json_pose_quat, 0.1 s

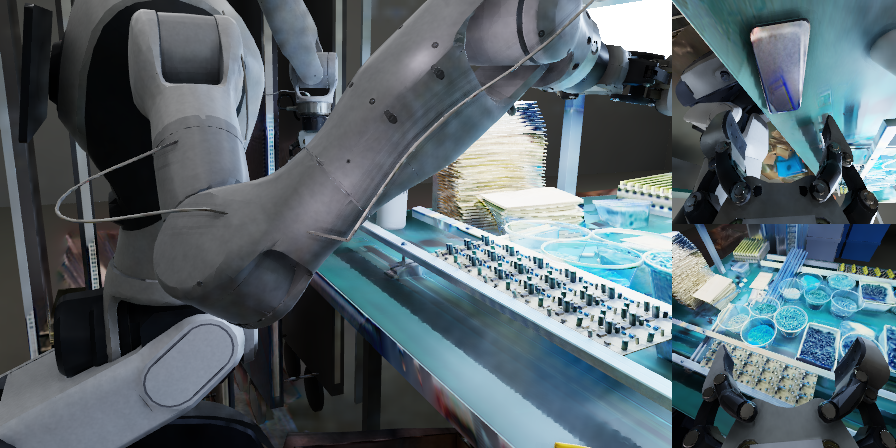R 454 -448 326, 90 36 -24, 37 -93 0, 126. L 326 304 119, -2 -7 -100, 94 -33 0, 97. Camera -72 -983 334, 32 92 -23, 94 -33 0
{"right": {"position": [0.454, -0.448, 0.326], "rotation": [0.117, -0.773, -0.146, -0.606], "gripper": 0.126}, "left": {"position": [0.326, 0.304, 0.119], "rotation": [0.021, 0.814, 0.579, -0.028], "gripper": 0.097}}

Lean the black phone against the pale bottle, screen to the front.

{"left": {"position": [0.321, 0.296, 0.094], "rotation": [0.048, 0.809, 0.583, -0.068], "gripper": 0.098}}
